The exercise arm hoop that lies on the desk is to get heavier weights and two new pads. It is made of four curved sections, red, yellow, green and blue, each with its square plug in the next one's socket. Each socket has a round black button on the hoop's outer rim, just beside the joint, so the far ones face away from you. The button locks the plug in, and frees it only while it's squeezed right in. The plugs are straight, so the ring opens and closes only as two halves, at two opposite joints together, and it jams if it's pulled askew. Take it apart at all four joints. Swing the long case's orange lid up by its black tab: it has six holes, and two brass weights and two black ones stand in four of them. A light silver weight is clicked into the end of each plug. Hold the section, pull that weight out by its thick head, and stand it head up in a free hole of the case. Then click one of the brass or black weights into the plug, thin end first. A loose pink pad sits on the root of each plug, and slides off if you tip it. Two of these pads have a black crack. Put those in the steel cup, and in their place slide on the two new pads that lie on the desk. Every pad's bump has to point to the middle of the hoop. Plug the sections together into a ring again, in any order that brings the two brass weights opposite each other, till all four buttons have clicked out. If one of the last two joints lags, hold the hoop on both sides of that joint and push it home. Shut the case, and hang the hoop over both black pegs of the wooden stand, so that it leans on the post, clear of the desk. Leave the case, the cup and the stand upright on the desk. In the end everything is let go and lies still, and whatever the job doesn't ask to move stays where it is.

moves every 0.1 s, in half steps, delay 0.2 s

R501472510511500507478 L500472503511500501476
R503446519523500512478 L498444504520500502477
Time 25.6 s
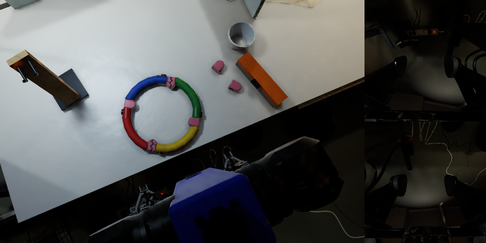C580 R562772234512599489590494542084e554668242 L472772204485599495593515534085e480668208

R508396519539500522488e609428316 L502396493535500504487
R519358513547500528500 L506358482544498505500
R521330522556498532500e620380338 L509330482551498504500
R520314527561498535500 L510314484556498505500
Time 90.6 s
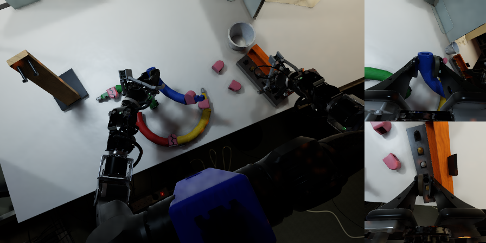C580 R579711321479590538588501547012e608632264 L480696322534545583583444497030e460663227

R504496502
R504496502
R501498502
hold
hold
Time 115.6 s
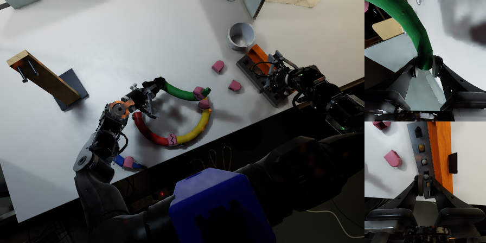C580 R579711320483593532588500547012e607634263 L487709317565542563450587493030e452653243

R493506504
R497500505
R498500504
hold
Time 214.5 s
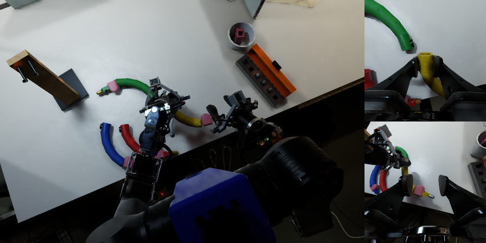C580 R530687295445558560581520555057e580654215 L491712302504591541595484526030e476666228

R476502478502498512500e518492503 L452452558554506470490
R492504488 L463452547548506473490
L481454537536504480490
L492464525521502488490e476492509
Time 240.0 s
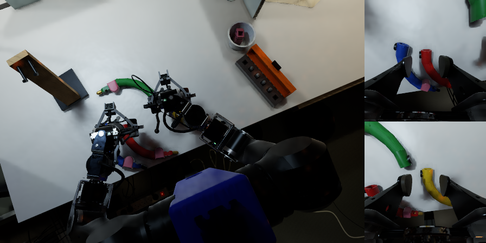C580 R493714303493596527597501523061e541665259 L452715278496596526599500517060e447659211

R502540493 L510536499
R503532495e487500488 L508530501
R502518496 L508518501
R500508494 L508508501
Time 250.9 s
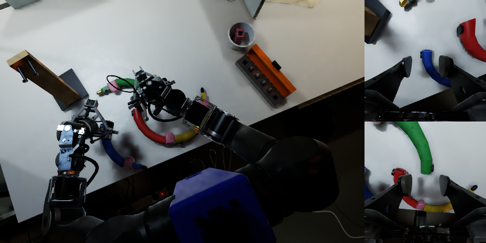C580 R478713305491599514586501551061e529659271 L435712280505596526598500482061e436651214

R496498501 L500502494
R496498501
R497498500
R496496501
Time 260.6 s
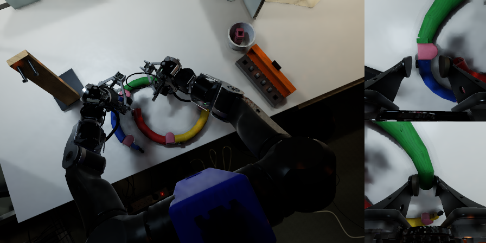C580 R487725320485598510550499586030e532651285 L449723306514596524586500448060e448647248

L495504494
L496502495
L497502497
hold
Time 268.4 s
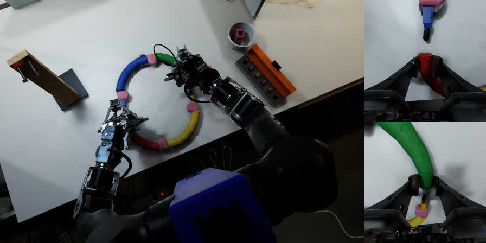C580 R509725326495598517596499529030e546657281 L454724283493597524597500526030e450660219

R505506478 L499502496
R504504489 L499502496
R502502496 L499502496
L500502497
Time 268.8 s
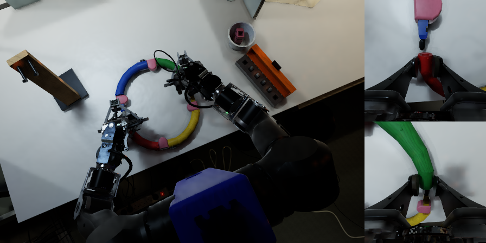C580 R509725321495598517596500528030e548659278 L455724283493596526596500527030e450660218

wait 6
R503502497500502500490
R506502495
R510500484
R511500473
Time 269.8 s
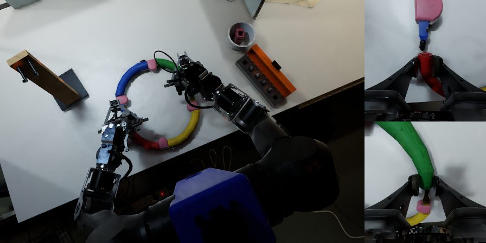C580 R509725321495598517596500528030e549659277 L454724283493596526596500527030e450660218

R511502467
R509502464
R508502469
R506502476e504512471
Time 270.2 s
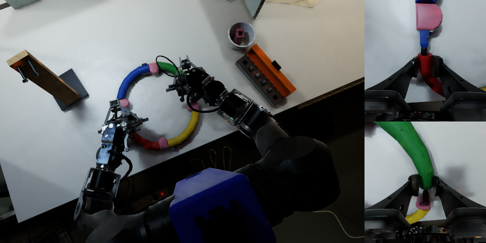C580 R510725317495598517596500527030e552661275 L454724283493596526596500527030e450660218

R506502482e498512473
R503502485
R494502487
R488502492
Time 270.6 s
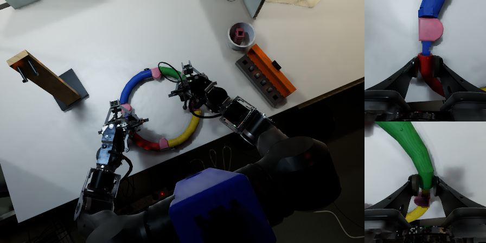C580 R513725313496598518596499527030e554663270 L455724283493596525596500527030e450660218

R485502494
R485502494
R482502491498498501490
R477502488e477506485
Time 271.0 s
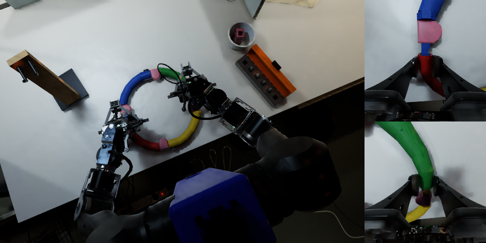C580 R512725312496598518596499527030e554663269 L455724283493596525596500527030e450660218

R480502483e480508480
R488502476495498504490
R492502475495498504490
R491502474494498502490
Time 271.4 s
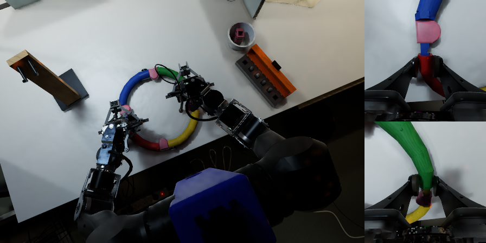C580 R511725312497598520596498527030e551664267 L455724282493597525596500527030e450660218

R491504471494496502490
R491504471495494504490 L498500501500502500490
R494502474497496503490
R493502477e495506478
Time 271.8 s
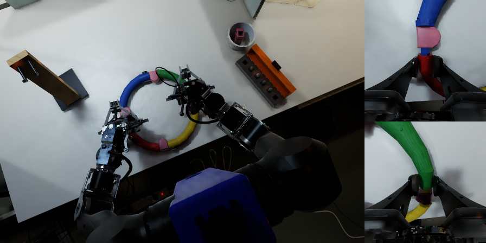C580 R511725309497598519596498527030e552665265 L455724282493597525596500527030e450660218

R493502482e493506482
R490504485495498504490
R488502486495496504490
R488502486495496504490
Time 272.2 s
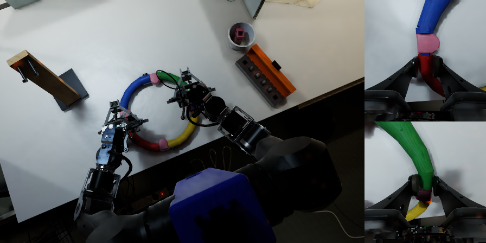C580 R512725308497598520596498528030e553665263 L455724282494597525596499527030e450660218

R490502488
R490502488
R490502488
R490502488
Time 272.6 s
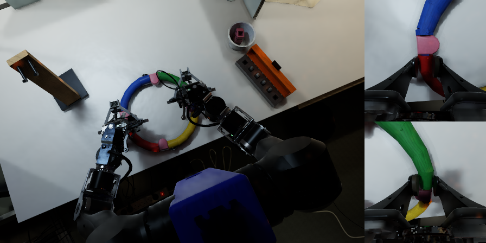C580 R511725308496598520596498528030e553665263 L455724282494597525596499527030e450660218

R491502489
R492502491
R494502492
R495502494
R495502494
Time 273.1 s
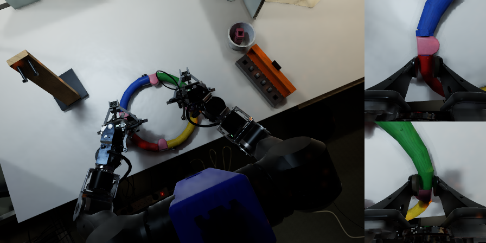C580 R511725307495598519596499528030e553665263 L454724282493597525596500527030e450660218

R496502493
R496502495
R496502495
R498502494
R496502495
R498502494
R498502494
R498502494
R498502494
R496502493497500500490
R498502491497502500490 L501500502500498500490
R498502491 L501500502500496500490
R498502491 L503500500500494500490
R501502492499502498490 L504500502502494499490
R501502492500504500490 L504500502502492499490
R502502490 L504500502502490499490
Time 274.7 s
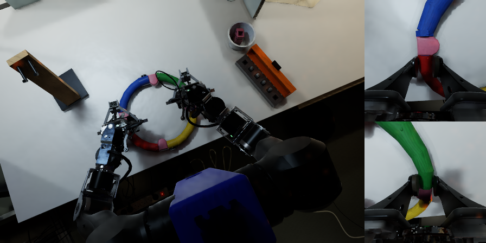C580 R510725307495598519596499528030e552665262 L454724282493597524596500528030e450660218

R502502490 L504500502502490499490
R502502490e492504488 L504500502500490497490
R501502492e491502489 L504500502500492497490
R501502492494504500490 L504500502500492497490
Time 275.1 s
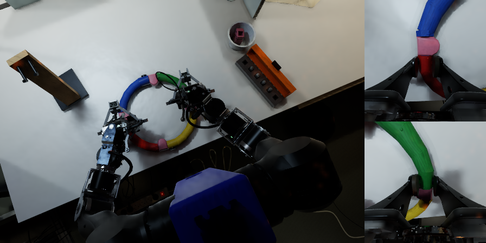C580 R511725307495598520596499528030e552666262 L454724282491597524596501529030e451661218

R501502492494504500490 L504500502500492497490
R501502492 L504500502500492497490
R501502492 L505500503500492497490
R501502492 L505500503500492497490
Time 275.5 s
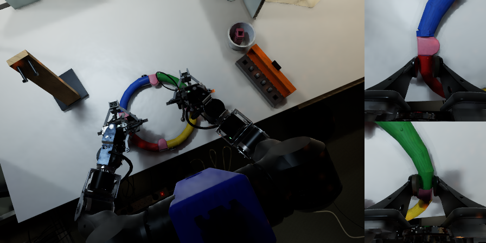C580 R511725307495598520596499528030e552666260 L454724282491597524596501529030e451661218

R501502492 L504500502500492497490
R501502492 L504500502500492497490
R501502492 L504500502500492497490
R501502492 L504500502500492497490
R501502492 L505500503502492496490
R501502492 L504500502500492497490
R501502492497504500540 L504500502500492497540
R501502492497504500540 L504500502500492497540
R504502499500504497540 L507502499499496496540
R517500514503504495523 L502504490496498498523
R519498523508504494508 L497504490496498498508
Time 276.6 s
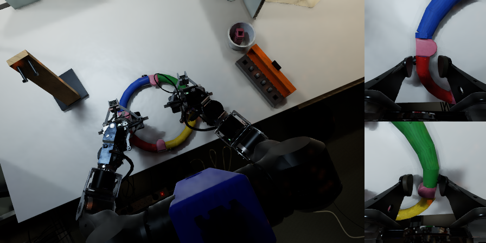C580 R508725303493599515596503528064e551666260 L454724284491596526595500532063e451661218

R515496521507504496500 L496504493
R512498514 L496504493
R508500509 L498502494
R505500506 L499502496
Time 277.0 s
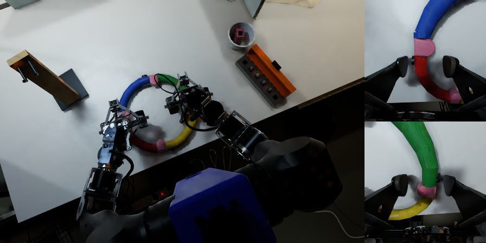C580 R509725303494599516596501528079e551666260 L455724284492596526594499533078e452661218

R503498503
hold
hold
hold
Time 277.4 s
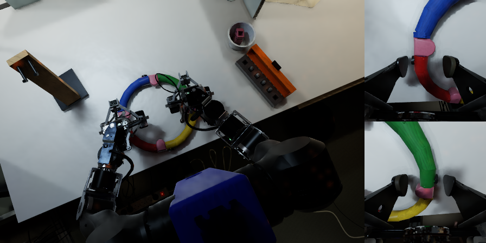C580 R510725304495598517596500527079e551666260 L455724284492596526594499533078e451661218

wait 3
R500474500 L500472500498502501485
R498446501 L500444503498502501485
R519446513507498502500 L490448529492508499491
R538458520511498504500 L481468552482514497500
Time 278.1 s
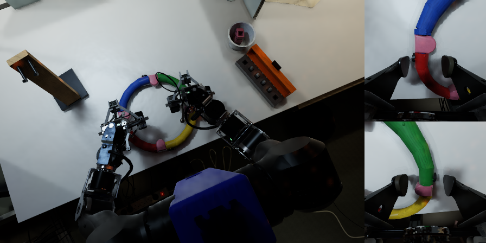C580 R510722304496599516596500526079e553666260 L455721282493597524594499533068e450660219

R585476530520500502500 L479482562479514497500
R621488534527500501500e589494454 L488486563483514496500
R634498531530500498500e590490442 L495490541493508498500
R626506519527502498500 L501490523
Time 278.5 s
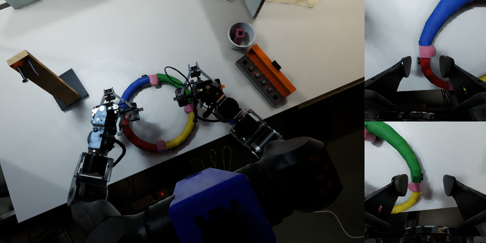C580 R520714310492596528596500527079e562665259 L452717288497599510597500525063e447657228

R592510504519502497500 L505496509
R566510497510500497500 L507498505
R529506494 L507500502
R509504492 L507500502
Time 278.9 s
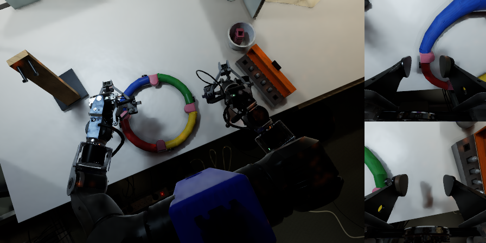C580 R541713316493589546597494525079e576663251 L450716292497600509597501524063e447655234

R499500496 L504500502
R497500497
R497502497
R497502497
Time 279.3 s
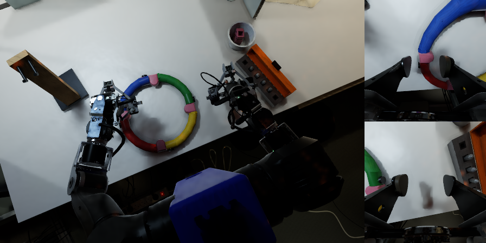C580 R543714315494588546597494525079e578662249 L451716292498600509597500523063e448655234

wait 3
L503516495500496500500
L507532486500492500500
L507542486499494498500
L504546486
L502536493
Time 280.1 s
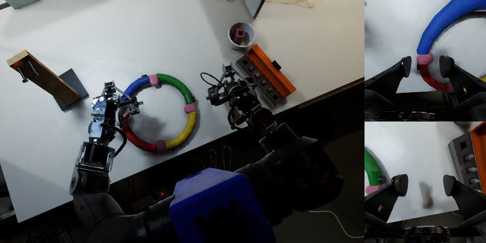C580 R543714315493588546597494526079e578662249 L452719292497600509597500525063e449656234

L502530496
L503518497
L502508496
hold
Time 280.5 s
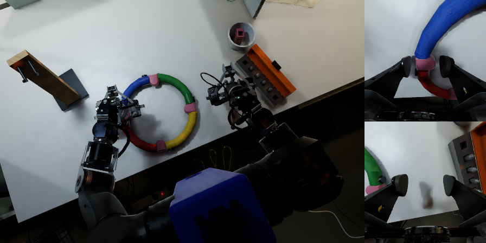C580 R543714315493588546597494526079e578662249 L452725291497600509597501526063e451657235

hold
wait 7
L500500500500498503460
L500500500501498502460
L500500500500498500460
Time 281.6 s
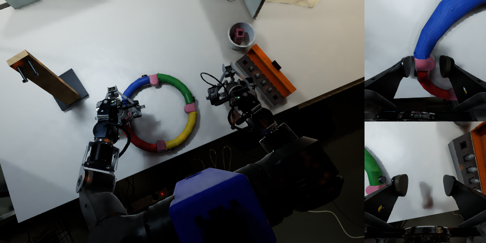C580 R543714315493588546597494526079e578662249 L452726290498600508597500526063e452657235

L502500499500500500460
L500500500500500500460
L500500500500500500460
hold
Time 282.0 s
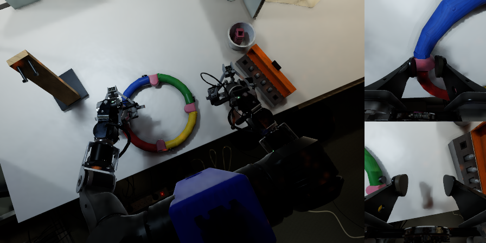C580 R543714315493588546597494526079e578662249 L452726290497600508596500527041e452657235

hold
R525482511499498498460 L500470500
R548466522496494498460 L500442500
R590442545499488496460 L483416501511504507490
R615432555498484494462 L461404504521506516490
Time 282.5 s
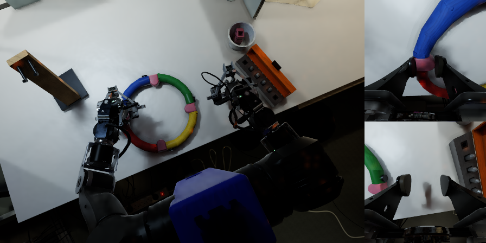C580 R544712315491589544596496527055e581661250 L453723289498600507596500527041e450657233

R635436564498484491475 L424396496537510529490
R639448566495484491492 L403392490549512537490
R646470565494484490500 L392388484556514542490
R646482568495484491500 L388388479556512542490
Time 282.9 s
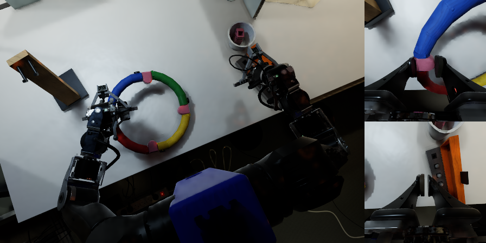C580 R564701325486591539592497540006e594651257 L444706288485596524597510522041e441653223

R627500560495488494500 L388386476555514543490
R606512554496490495500 L388384476553514544490
R562544536497496497500 L388384476553514544490
R531566524 L390382478556512544490
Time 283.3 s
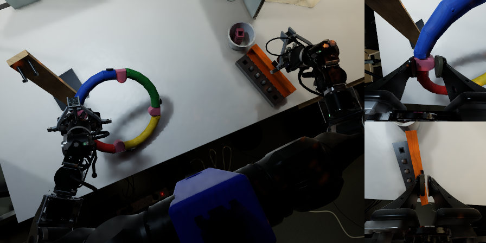C580 R587700334486593533586496550006e601641265 L426688286467577555594527520041e432646204

R502564512 L398390479552512543490e490446435
R491552505 L404400479546510539490
R478522495e498500501 L429424484532506528490
R465504483e517496480 L450440490522502520490
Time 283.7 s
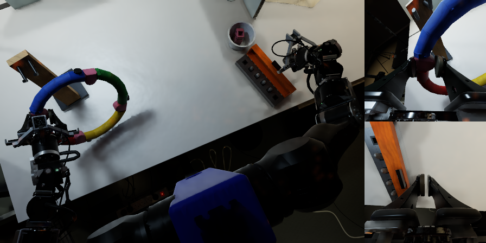C580 R597712338487594531585494552006e595643273 L404667281457536583585546524041e428634188

R464494470 L477458501517504511490
R473492462 L490466506514502507490
R469486463 L494468508511500504490
R469480466 L495466510511500504490
